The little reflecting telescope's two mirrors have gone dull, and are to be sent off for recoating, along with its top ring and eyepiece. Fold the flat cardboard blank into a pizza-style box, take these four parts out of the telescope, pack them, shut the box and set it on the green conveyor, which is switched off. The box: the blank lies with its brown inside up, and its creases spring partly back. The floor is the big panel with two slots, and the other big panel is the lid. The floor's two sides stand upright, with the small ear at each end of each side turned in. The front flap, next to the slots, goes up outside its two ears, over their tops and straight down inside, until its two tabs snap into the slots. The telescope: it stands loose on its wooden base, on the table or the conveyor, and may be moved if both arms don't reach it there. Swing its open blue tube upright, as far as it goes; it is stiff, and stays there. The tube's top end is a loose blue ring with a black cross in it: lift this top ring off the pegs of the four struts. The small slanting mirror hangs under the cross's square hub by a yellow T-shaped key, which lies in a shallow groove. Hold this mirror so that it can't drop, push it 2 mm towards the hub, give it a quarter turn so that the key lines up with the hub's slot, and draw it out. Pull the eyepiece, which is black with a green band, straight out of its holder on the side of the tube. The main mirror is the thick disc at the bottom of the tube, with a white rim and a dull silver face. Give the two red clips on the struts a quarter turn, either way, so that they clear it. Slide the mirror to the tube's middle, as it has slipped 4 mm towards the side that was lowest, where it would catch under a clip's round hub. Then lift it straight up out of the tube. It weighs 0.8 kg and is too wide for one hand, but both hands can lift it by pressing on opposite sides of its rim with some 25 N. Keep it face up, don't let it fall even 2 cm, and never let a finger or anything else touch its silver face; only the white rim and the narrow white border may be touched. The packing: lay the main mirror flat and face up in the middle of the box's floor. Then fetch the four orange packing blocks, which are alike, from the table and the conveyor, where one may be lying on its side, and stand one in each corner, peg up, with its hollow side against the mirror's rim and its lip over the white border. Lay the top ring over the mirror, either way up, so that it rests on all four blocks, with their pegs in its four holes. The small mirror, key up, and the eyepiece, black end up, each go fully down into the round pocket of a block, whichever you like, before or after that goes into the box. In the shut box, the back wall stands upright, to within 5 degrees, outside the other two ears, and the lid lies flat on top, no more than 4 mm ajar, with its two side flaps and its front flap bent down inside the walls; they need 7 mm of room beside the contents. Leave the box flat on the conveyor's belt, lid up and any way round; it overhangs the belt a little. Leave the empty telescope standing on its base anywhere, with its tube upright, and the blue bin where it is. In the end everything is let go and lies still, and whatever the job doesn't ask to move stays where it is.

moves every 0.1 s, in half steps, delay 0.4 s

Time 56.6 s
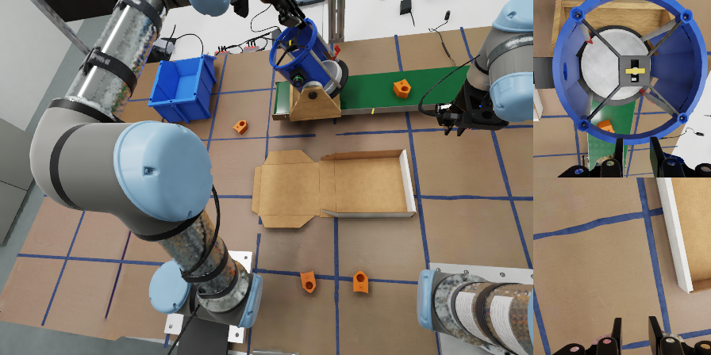C562 R588673355500600500404500527025 L498622421546588514498485599026

L500504500
hold
hold
hold
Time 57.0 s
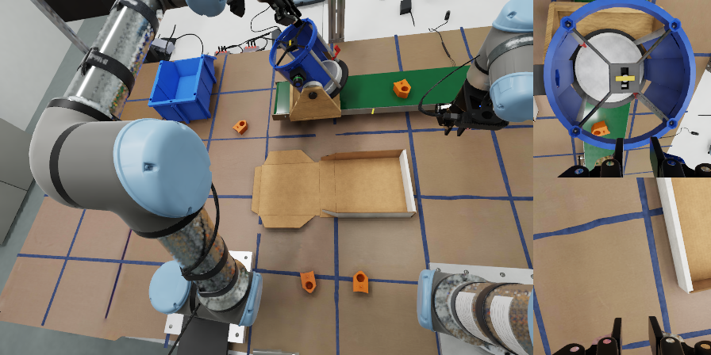C562 R588673355500600500404500527025 L496622423546587515497484599026

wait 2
L506510498500502500475
L512520497500502500475
L518530495500502498475
L522538494
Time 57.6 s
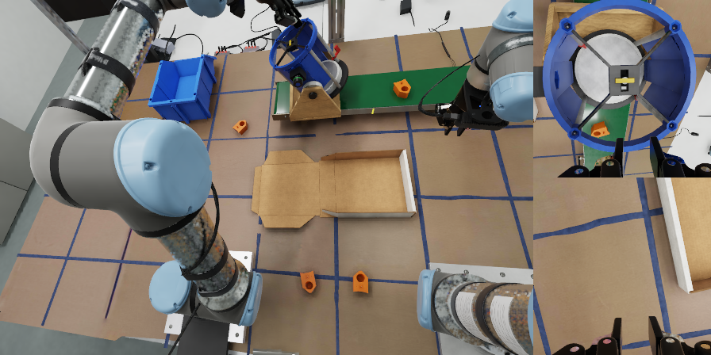C562 R588673355500600500404500527025 L496622423546587515497484599026

L520534494500500498483
L520534496
L520536498
L522538498
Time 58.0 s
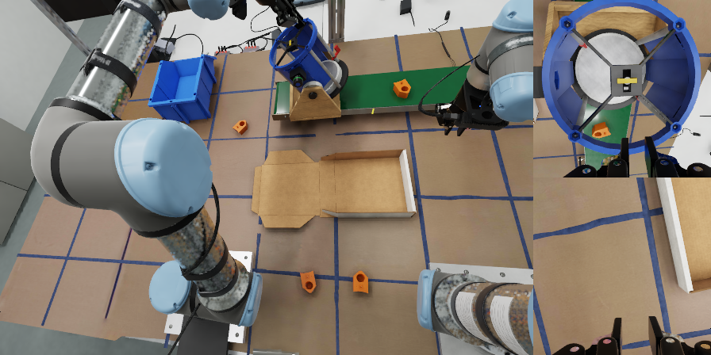C562 R588673355500600500404500527025 L497624423547587515498485599009

L524540498
L520538498
L526526500501500508500
L532516499501500516500
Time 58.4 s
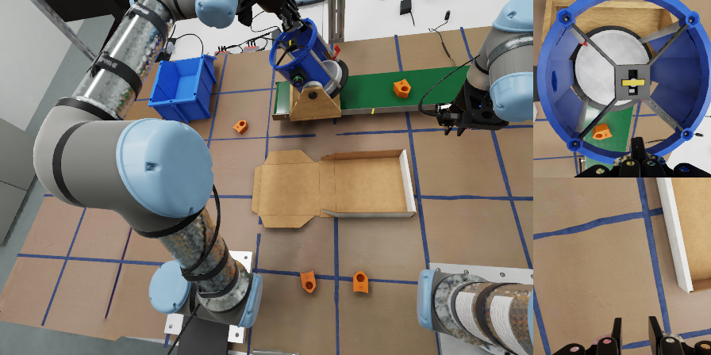C562 R588673355500600500404500527025 L500629422547587515498485599001

L538508499502500524500
L536500499502500524500
L538502499502500530500
L540504499503500534500
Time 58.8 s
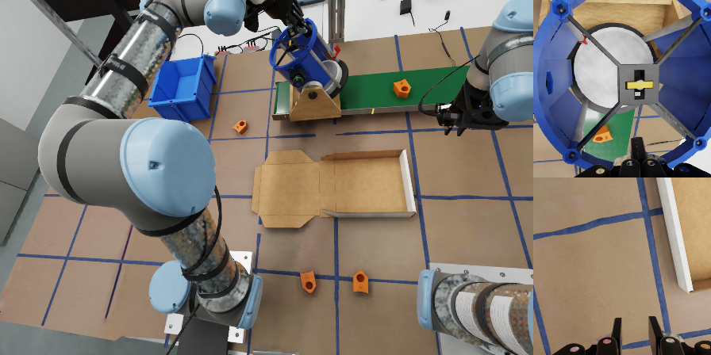C562 R588673355500600500404500527025 L502633422546587515498485599001

L538504499503500534500
L540508499503500536500
L540510499503500538500
L538510497503500536500
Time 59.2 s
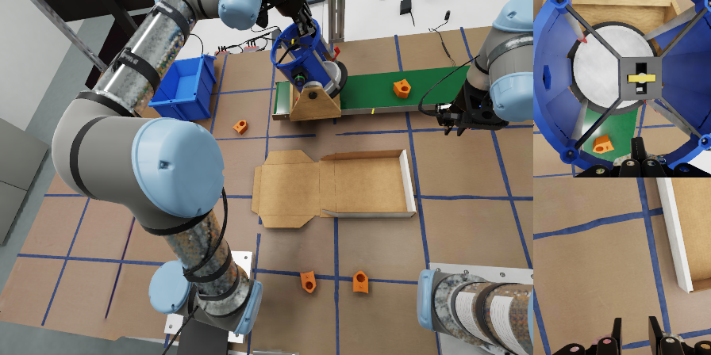C562 R588673355500600500404500527025 L507634422535592515499484599001

L538512497503502538500
L540514497503502540500
L538514497503502538500
L532512497503500532500
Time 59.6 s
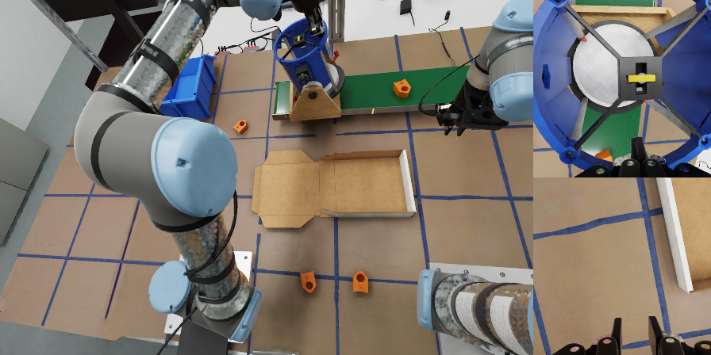C562 R588673355500600500404500527025 L512635422521596516502483599001

L526510498502500526500
L510502499501500514500
L496496500500500504500
L490494501
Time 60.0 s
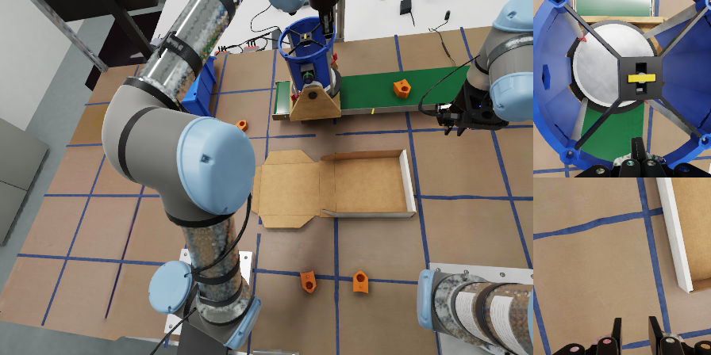C562 R588673355500600500404500527025 L516637421505598517505483598000

L490482501
L490468503
L494456502
L496448502
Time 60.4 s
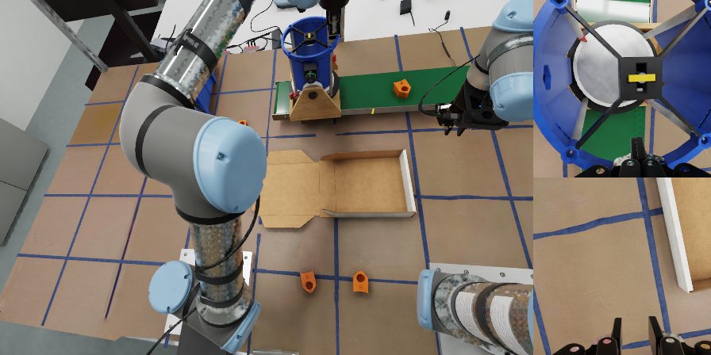C562 R588673355500600500404500527025 L518638421499598517506483598000

L496446502
L498446502
L498458502
L498472502
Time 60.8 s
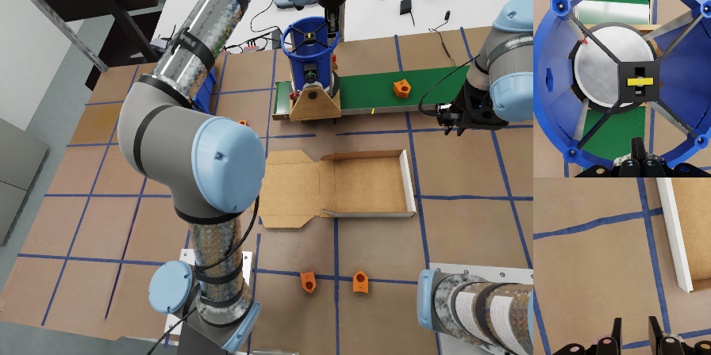C562 R588673355500600500404500527025 L517635421500599517506483598000

L498482502
L498490500
L498494500
hold
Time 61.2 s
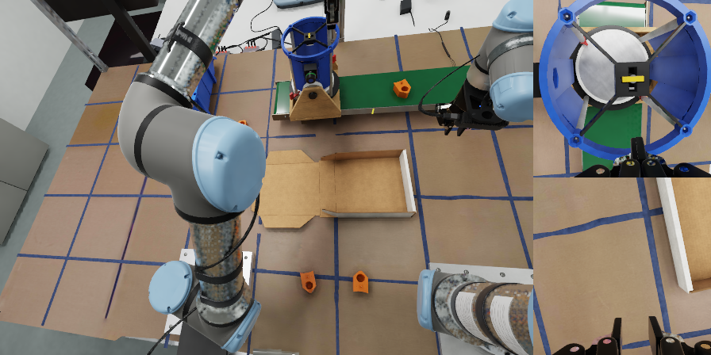C562 R588673355500600500404500527025 L517629421500598517506483598000

hold
hold
hold
hold
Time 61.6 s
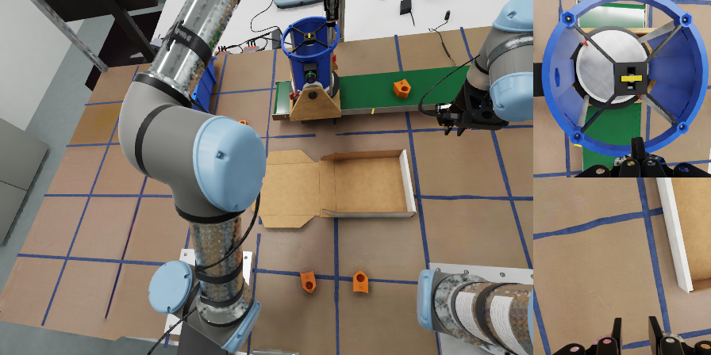C562 R588673355500600500404500527025 L516628421500598517506483598000

hold
L496498500500496496500
L486498503501488490500
L472498504502476480500
L454498504505460467500
L436496501506448455500
L419496493506436447500
L408496483505430439500
L403496470505426435500
L402498458505428433500
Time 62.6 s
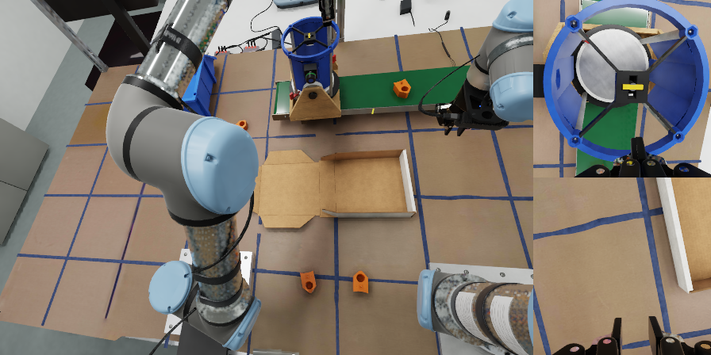C562 R588673355500600500404500527025 L512627422508598519493481598000

L407500447505434435500
L417502441503442442500
L431502443502452450500
L450504452501464462500
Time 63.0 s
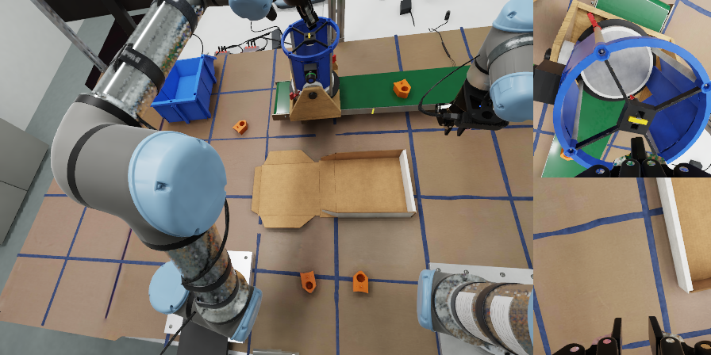C562 R588673355500600500404500527025 L501626420526593527460485591000

L469504466500478476500
L482504479501488486500
L491502489499494492500
L496502494
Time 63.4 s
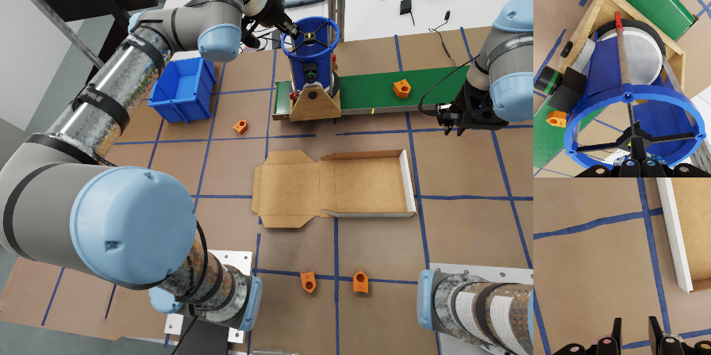C562 R588673355500600500404500527025 L493626414538586535440495580000

hold
hold
hold
hold
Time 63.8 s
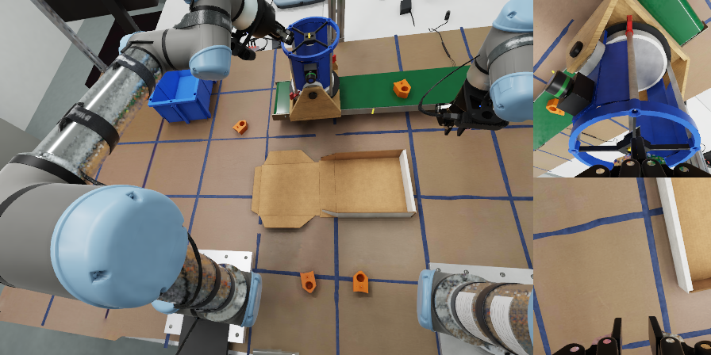C562 R588673355500600500404500527025 L490626411543582538434500575000

hold
hold
hold
L506510505500500500524
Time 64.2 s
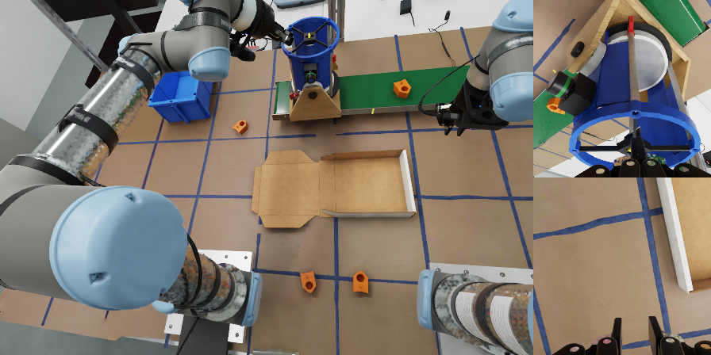C562 R588673355500600500404500527025 L489627411543582538434500575000

L511520509500500500524
L515530515500500500524
L519538516500500502524
L521542516500500502515
L522544518
L519538514
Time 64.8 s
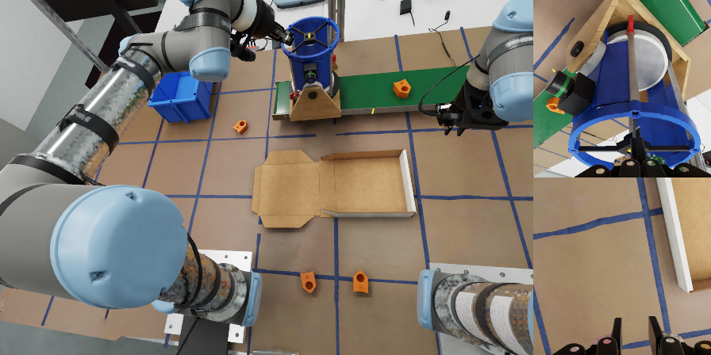C562 R588673355500600500404500527025 L490627412543582538433500575009

L515532513
L513526509
L509520507
L506514503
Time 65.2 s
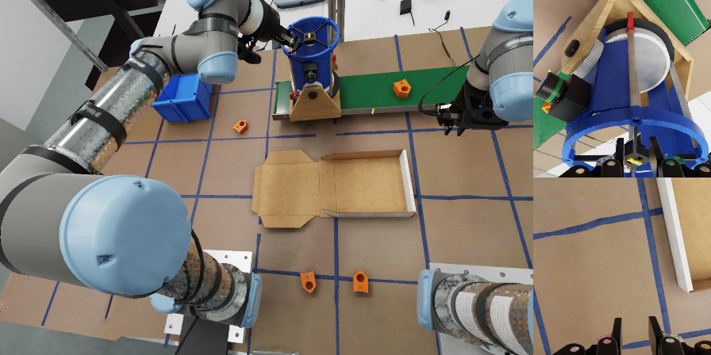C562 R588673355500600500404500527025 L492632414543582538433500575025

L504510502500502500476
L504506502500502500476
L502504500500502500476
L502504500
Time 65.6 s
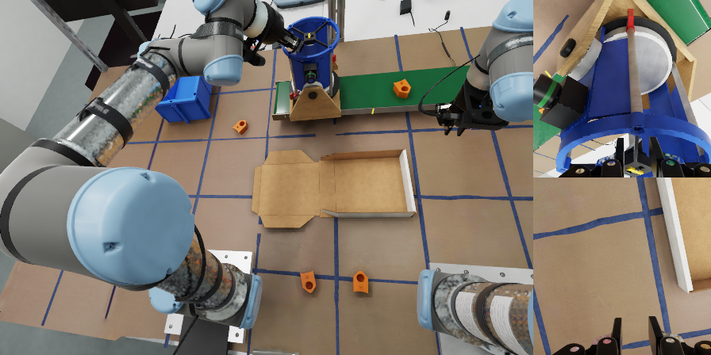C562 R588673355500600500404500527025 L494635415542582538433500575025

L502502500500500500485
hold
hold
hold
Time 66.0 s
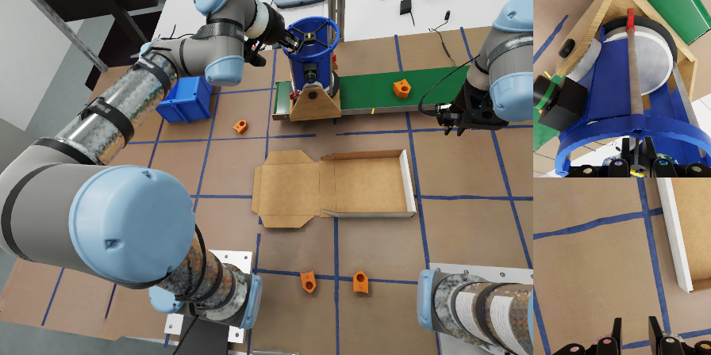C562 R588673355500600500404500527025 L494635415543582538434500575003

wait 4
L500496500
L500490500
L500484500
L500478500
L500468500
L500458500
L500450500
L500446498
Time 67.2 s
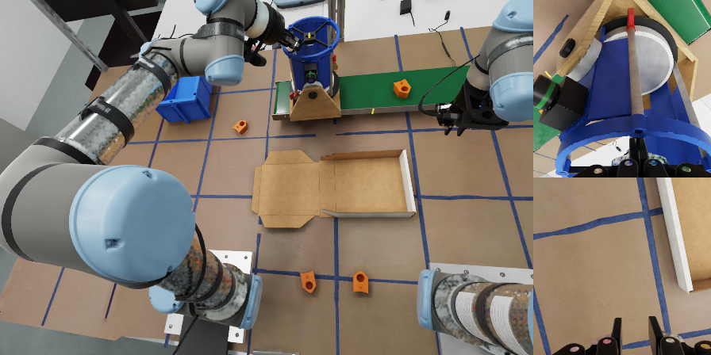C562 R588673355500600500404500527025 L494635415543582538434500575003

L500444498
L500444498
L498444500
L498448500
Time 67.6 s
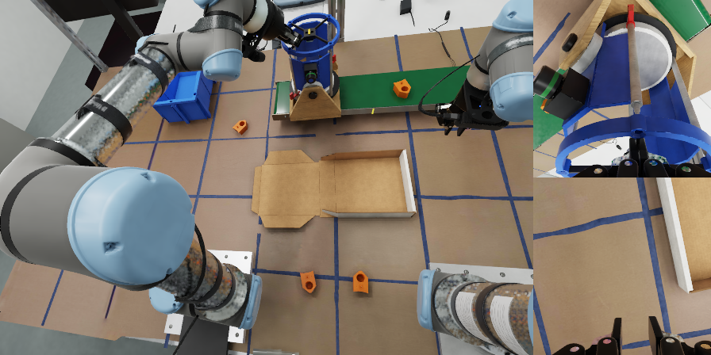C562 R588673355500600500404500527025 L494630415543582538434500575003

L498460500
L498470500
L498480498
L500486498
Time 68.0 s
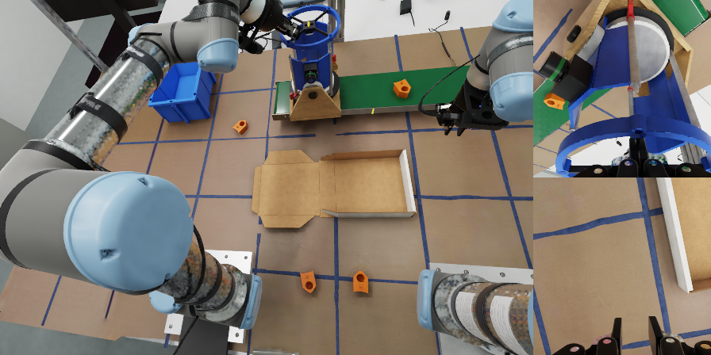C562 R588673355500600500404500527025 L494625415543582538434500575003

L500490498
L500492500
L500492500
L500494500
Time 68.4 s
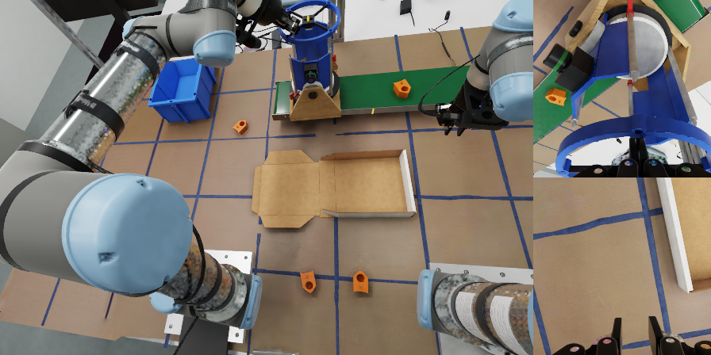C562 R588673355500600500404500527025 L494622415543582538434500575003

hold
hold
hold
hold
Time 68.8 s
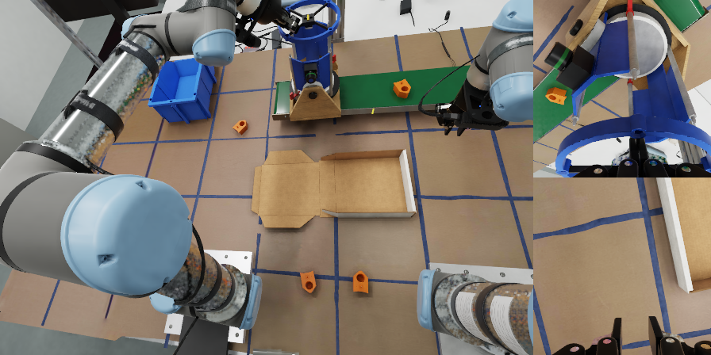C562 R588673355500600500404500527025 L494621415543582538434500575003

hold
L501502490498504500497
L511502461498514504497
L521500418497530508497
L533500367495548512497
L543500318495564514497
L546500277495578514497
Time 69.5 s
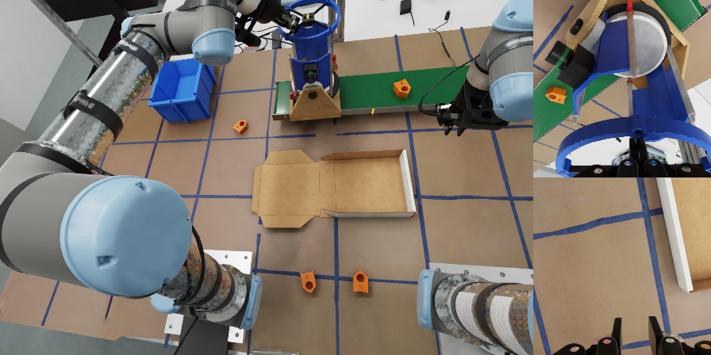C562 R588673355500600500404500527025 L494621415543582538434500575003

L546500247495586512497
L534502299497568508497
L529502291497570506497
L523502293496568504497
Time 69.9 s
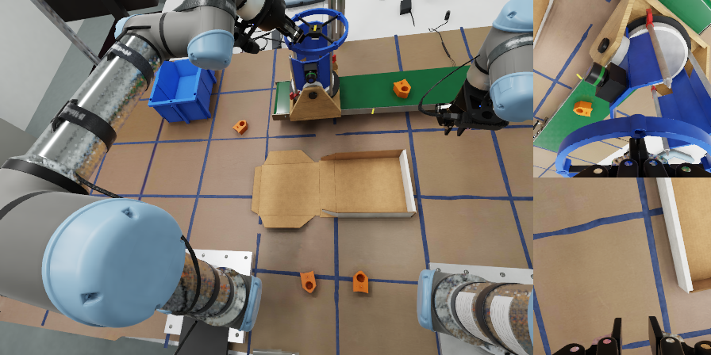C562 R588673355500600500404500527025 L498620401545585529448498585003

L517502292496568502497
L512502308496564500497
L508502347496550500497
L504502397498534500497
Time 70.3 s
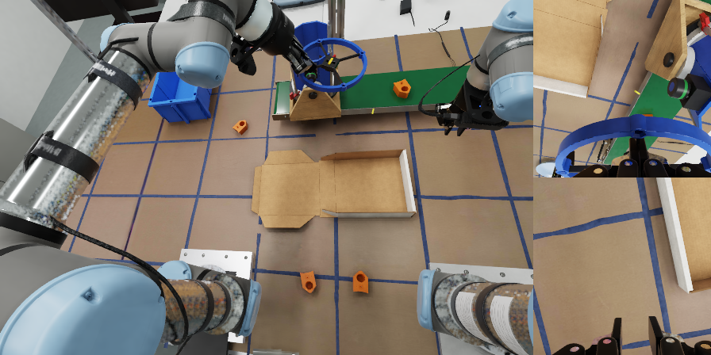C562 R588673355500600500404500527025 L503620371548587511481498598003

L503502440498520500497
L501502468500510500497
L501502484
L501502492
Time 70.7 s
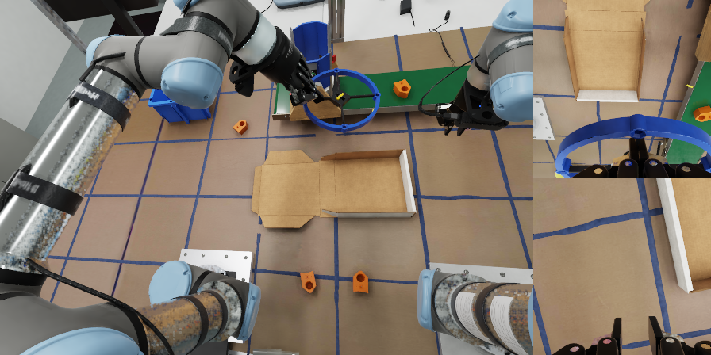C562 R588673355500600500404500527025 L504620350548588498505499600003

L500502496
hold
hold
hold
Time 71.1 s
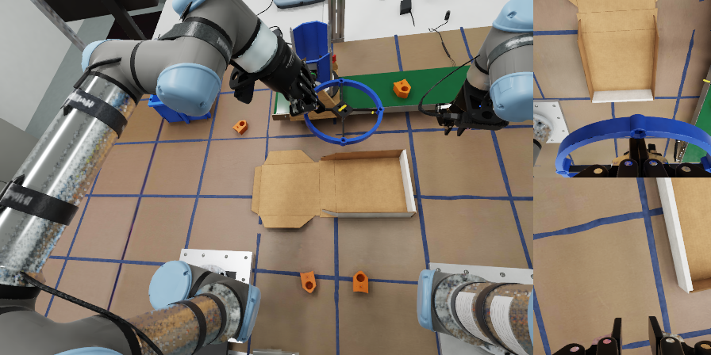C562 R588673355500600500404500527025 L504620346548588496509499600003

hold
L509520493498506500497
L529570467498520498497
L558644425498540498497
L583722365496562494497
L572696378496554496497
L572740322496568494497
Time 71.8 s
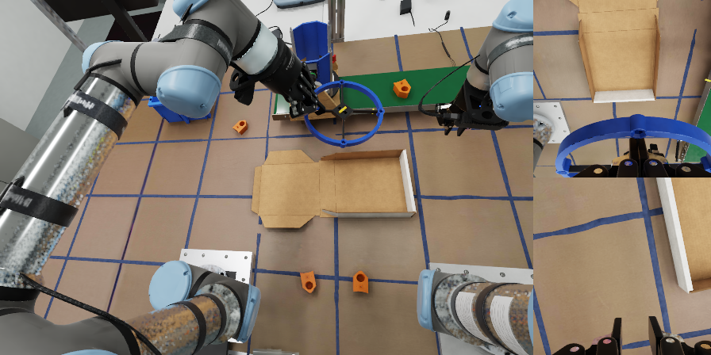C562 R588673355500600500404500527025 L505622345548588495511500599003

L549680358498550494497
L540718302495564492497
L525664343498548494497
L511694292495560492497
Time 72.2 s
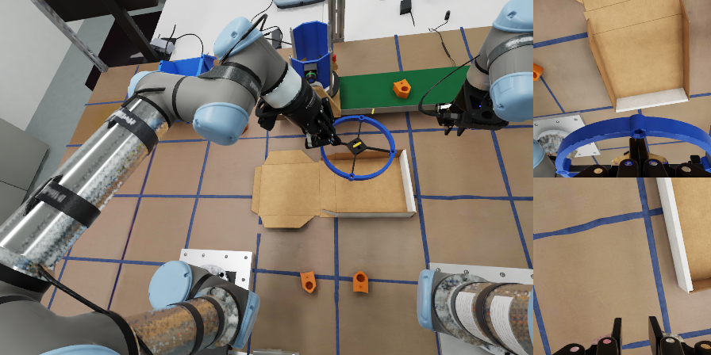C562 R588673355500600500404500527025 L513642334547587485530501595003

L503644337496546494497
L486660301495554492497
L471652294495554492497
L472618336496542494497
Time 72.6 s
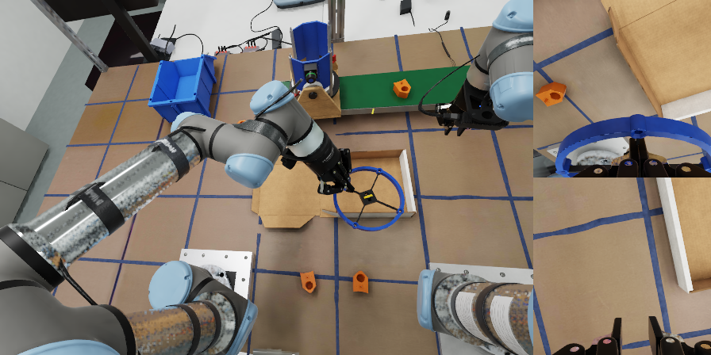C562 R588673355500600500404500527025 L518666313544585472552501586003

L471592364496534494497
L479558413498520496497
L488534449498512498497
L494518472500506498497
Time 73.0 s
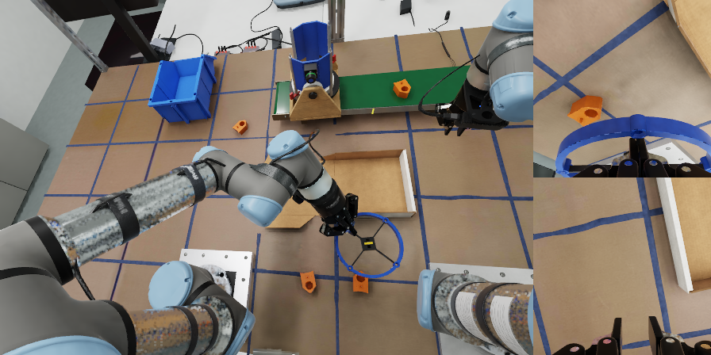C562 R588673355500600500404500527025 L517687287539583460571500570003

L497510486
L500504494
hold
hold
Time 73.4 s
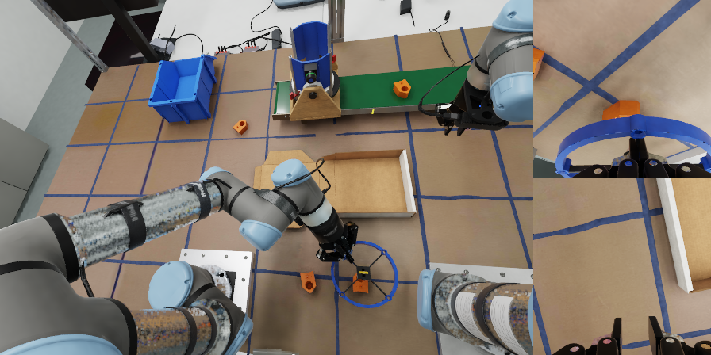C562 R588673355500600500404500527025 L514693277537582456577500564003

hold
hold
R490498497500496500500
R459492485500484500500
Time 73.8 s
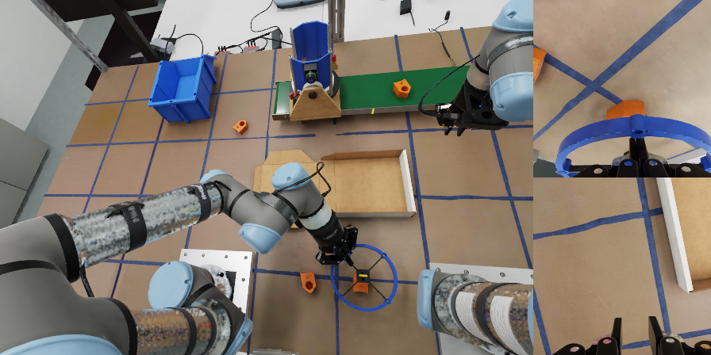C562 R588673355500600500404500527025 L514694277537582456577500564003

R411486465500464500500
R358476435500440500500
R309470401500416500500
R274464362500394500500
R318472381500412500500
R309470349500400500500
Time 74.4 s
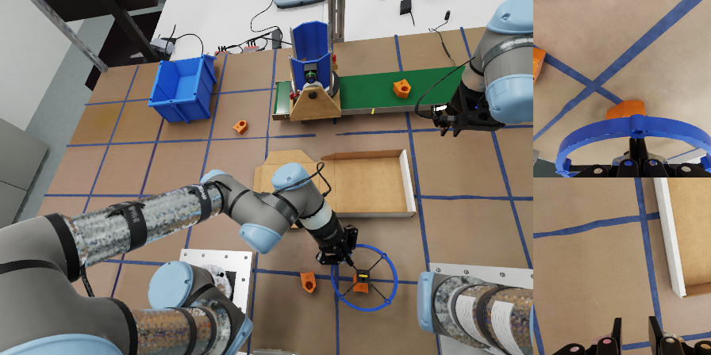C562 R581672352500600500402500518025 L514694277537582456577500564003

R310468315500390500500
R351474346500410500500
R350474310500398498500
R360474283500388498500
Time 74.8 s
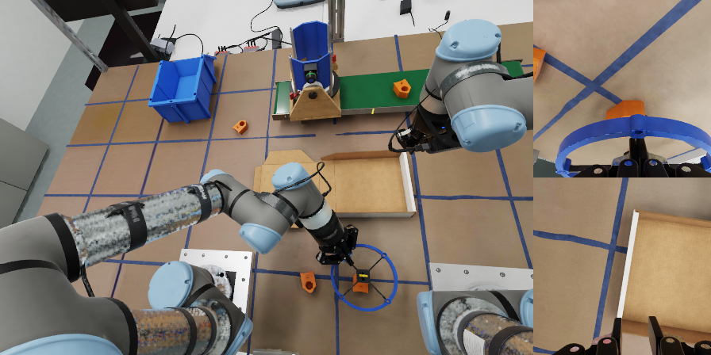C562 R557668338500600500402500479025 L514694277537582456577500564003

R393480322500410498500
R403480299500400500500
R423482290500398500500
R438484278500394500500
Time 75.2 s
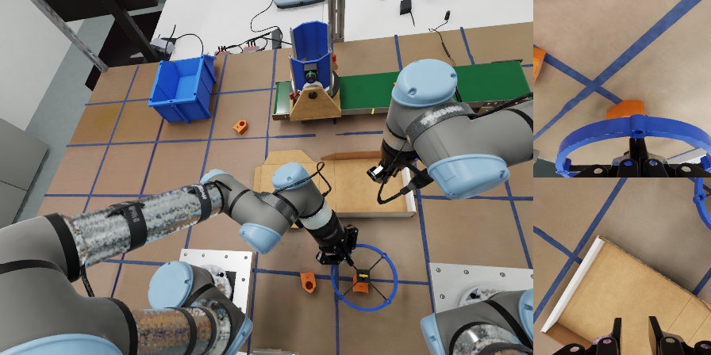C562 R537665317500600500419500441025 L514694277537582456577500564003

R454488285500396500500
R473490312500410500500
R486494359500432500500
R496496408500456498500
